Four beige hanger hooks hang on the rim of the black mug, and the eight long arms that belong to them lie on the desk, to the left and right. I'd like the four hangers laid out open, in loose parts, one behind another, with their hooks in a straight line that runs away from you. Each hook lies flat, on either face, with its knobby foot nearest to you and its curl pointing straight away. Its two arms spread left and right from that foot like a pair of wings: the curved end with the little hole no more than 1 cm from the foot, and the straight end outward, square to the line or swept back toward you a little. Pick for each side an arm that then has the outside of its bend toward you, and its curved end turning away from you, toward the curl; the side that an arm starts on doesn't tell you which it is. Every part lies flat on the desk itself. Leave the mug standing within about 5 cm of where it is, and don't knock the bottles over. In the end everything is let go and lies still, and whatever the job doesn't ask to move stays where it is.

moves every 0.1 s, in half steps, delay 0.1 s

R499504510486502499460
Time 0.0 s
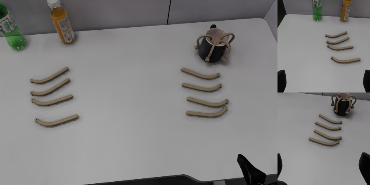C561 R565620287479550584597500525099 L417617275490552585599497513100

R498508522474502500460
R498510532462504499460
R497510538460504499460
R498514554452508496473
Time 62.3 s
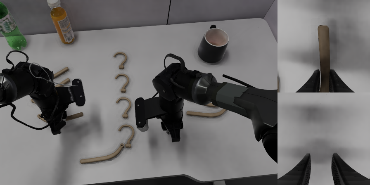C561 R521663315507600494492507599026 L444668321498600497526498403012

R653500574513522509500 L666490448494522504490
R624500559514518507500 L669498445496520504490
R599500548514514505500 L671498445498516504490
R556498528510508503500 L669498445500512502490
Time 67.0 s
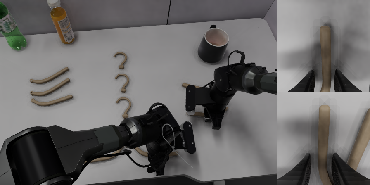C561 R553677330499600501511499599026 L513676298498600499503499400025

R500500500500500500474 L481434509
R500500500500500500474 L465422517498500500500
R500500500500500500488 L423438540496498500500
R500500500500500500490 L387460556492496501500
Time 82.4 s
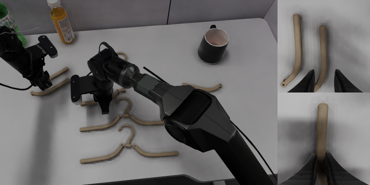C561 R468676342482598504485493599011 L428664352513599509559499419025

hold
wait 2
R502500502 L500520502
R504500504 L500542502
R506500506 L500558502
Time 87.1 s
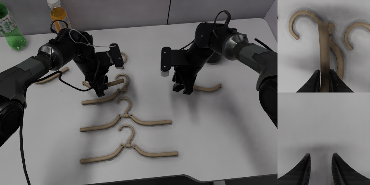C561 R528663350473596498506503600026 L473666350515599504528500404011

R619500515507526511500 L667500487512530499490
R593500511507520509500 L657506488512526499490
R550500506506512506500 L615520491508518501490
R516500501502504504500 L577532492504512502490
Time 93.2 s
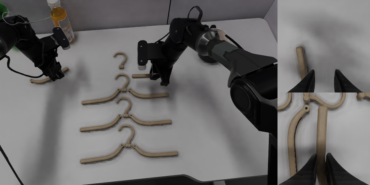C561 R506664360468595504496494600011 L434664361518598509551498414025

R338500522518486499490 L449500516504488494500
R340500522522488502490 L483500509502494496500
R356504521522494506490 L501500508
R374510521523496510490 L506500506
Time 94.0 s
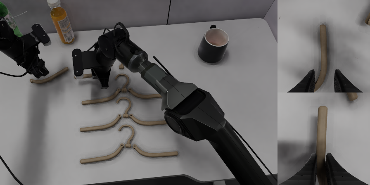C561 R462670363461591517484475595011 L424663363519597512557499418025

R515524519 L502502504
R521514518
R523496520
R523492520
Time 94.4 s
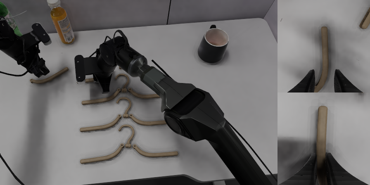C561 R463676363462591518484475596011 L424664364520597513557499418025

R519492517
R513490515
R509492513
R507492511
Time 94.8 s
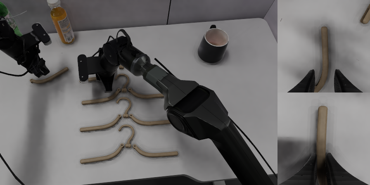C561 R465675364462590519484474595011 L424664364520597513557499418025

R507492511
R507492513
R505492510
R503492508
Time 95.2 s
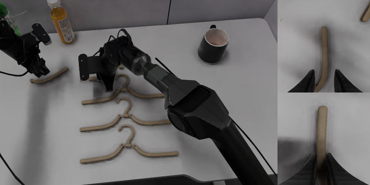C561 R465675365462590519485474595011 L424664364520597513557499418025

R500492504
R496492502
R496492502
R496494500
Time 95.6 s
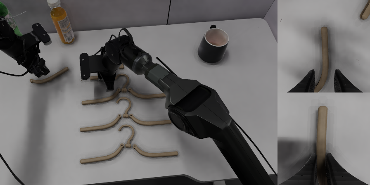C561 R466675365462590519486473595011 L424664364520597513557499418025

R498496500
hold
hold
hold
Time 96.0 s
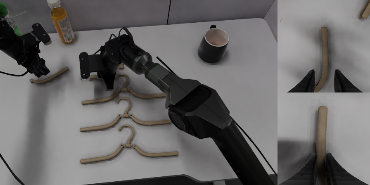C561 R466675365462590520486473595011 L424664364520597513557499418025

R500500500500500500516 L502522500
R500500500500500500516 L504544500
R500500500500500500513 L506558500
L504566500
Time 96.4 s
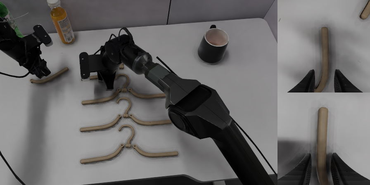C561 R466675365462590520486473595025 L425667364520597513558499418025

L504560500
L504554502
L502536500
L502520500
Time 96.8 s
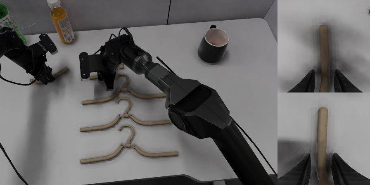C561 R466675365462590520486473595026 L425676364520597513558499418025

L500508498
L500506498
L500506498
L500504498
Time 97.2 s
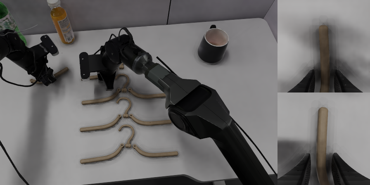C561 R466675365462590520486473595026 L426677364520597513558499418025

L498504498
hold
hold
hold
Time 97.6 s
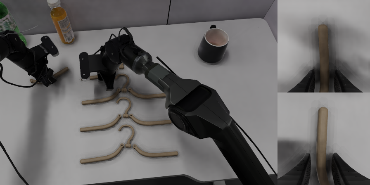C561 R466675365462590520486473595026 L426677364520597513558499418025

hold
R500472500 L500500500500498500475
R500446498 L500500500500498500475
R531428486494502494500 L500500500500498500488
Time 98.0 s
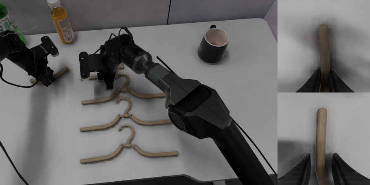C561 R465673366461590520486473595026 L426678364520597513558499418012

R560422476489504485500 L500500500500500500489
R609444458482508477500 L500476498500500500489
R652470447476512468500 L502450500500500500489
R679492439474516466500 L522430500500506500490
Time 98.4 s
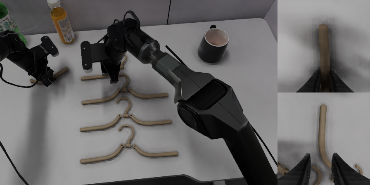C561 R474659361467593516485478596026 L426677364520597513558499418011

R687498438476516466500 L542418501500512502490
R687496436478518470500 L592432507502524506490
R685492436482518475500 L628454508503532508490
R683492436484520477500 L658474508505538510490
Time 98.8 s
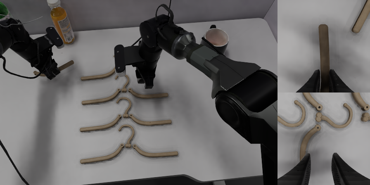C561 R504657352484598508491491599026 L435667366520597513551501414011

R683492436486522479500 L668490507507540511490
R675492437489524483500 L668498507509538511490
R667492440491526485500 L666500506511536511490
R634494452493522487500 L664498508515532509490
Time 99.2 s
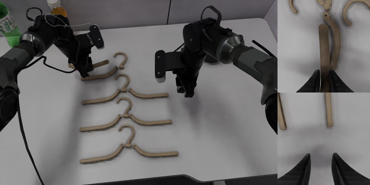C561 R529654343493600503502498600026 L460666367520597513532506406011

R607496462495518490500 L664496510520532505490
R562502475496510494500 L660498512524528504490
R531506484496504496500 L656500512526524502490
R513508491 L628512510522518500490
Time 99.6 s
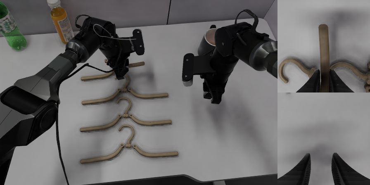C561 R548652338498600502514499599026 L489666369521596520513517402011

R506508494 L602520508518514499490
R507508492 L550534506510506503490
R507508492 L510544505502502504490
R506506494 L486534505
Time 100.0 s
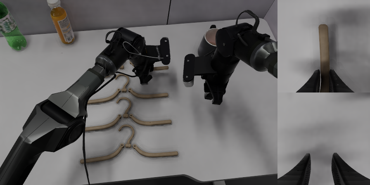C561 R549652337499600501514499599026 L510672369525593527503527404011

R504504498 L481520511
L481506511
L481490513
L479492512
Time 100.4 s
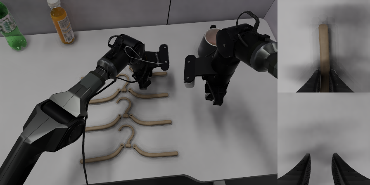C561 R549652337499600501514499599026 L508677368523594525502525403011

L479492510
L483492509
L485492509
L489492509
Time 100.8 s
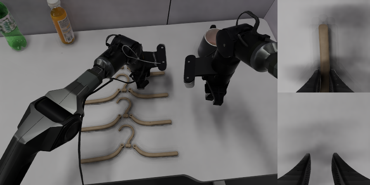C561 R549652337499600501514499599026 L507677368523594526502526404011

L489492509
L489492509
L491492507
L494492506
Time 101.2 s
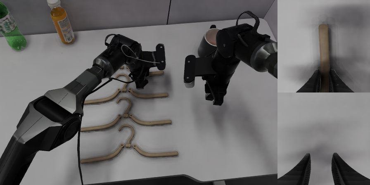C561 R549652337499600501514499599026 L506677369523594526503526404011

L498494504
L500494502
L500494502
L502494500
L500494500
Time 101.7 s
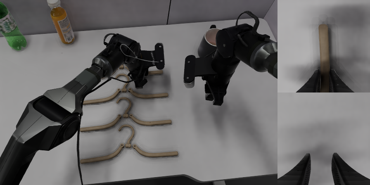C561 R549652337499600501514500599026 L505677369523594526503526404011

hold
hold
hold
L500504500
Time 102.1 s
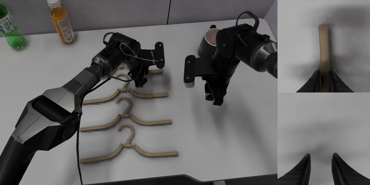C561 R549652337499600501514500599026 L505676370524593527503527404011

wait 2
L500502500500500502515
L500502500500500502515
L498504500500500502512
L496508500
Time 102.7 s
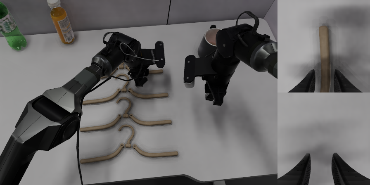C561 R549652337499600501514500599026 L505675370524593527503528404024

L498508498
L498506498
hold
hold
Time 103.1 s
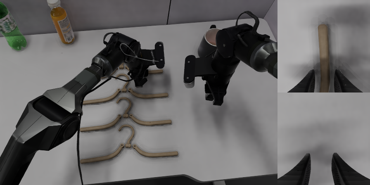C561 R549652337499600501514500599026 L505676370523593527503527404025

L500476498
L500454496
L485430487496498502500
L469416480494498504500
L429422459485492509500
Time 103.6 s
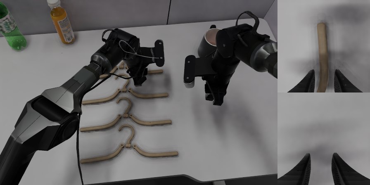C561 R549652337499600501514500599026 L504671368521595525502525403025

L394442438477488514500
L365466424473484516500
L354478417475482516500
L354480415477480514500
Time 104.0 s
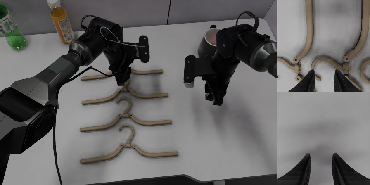C561 R549652337499600501514500599026 L487662358513598513506513401025

L356480417483480513500
L360478421487478509500
L360478421489476507500
L360478421492472505500
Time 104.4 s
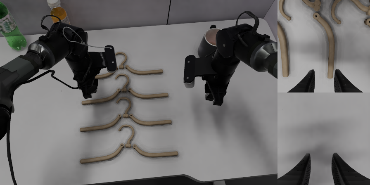C561 R549652337499600501514500599026 L463659343504600501517501401025

L360480421494470506500
L367482426498468504500
L375482432500468504500
L402486446502472502500
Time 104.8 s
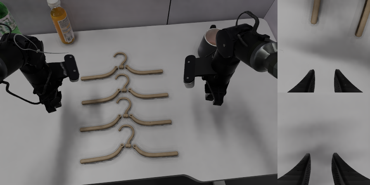C561 R549652337499600501514500599026 L439655329500600496534496406025

L423488458504478502500
L456494477504486500500
L481496491504494500500
L496498500
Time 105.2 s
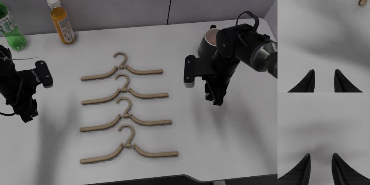C561 R549652337499600501514500599026 L427653322499600495545496411025

hold
hold
hold
hold
